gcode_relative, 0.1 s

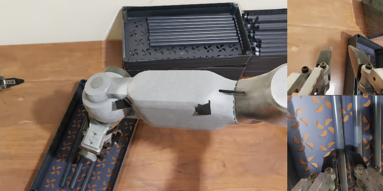R 454 93 17, 6 16 -99, 31 94 17, 18. L 590 303 130, 52 -55 -66, -14 -81 57, 26. Camera 109 -17 880, 50 -1 -86, -2 -100 0

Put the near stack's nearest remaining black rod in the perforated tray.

T1 G91 G1 X3.6 Y-3.3 Z12.7 A-0.1 B-0.2 C-0.8 S26.0
T2 G91 G1 X0.0 Y0.0 Z0.0 A0.0 B0.0 C0.0 S26.4
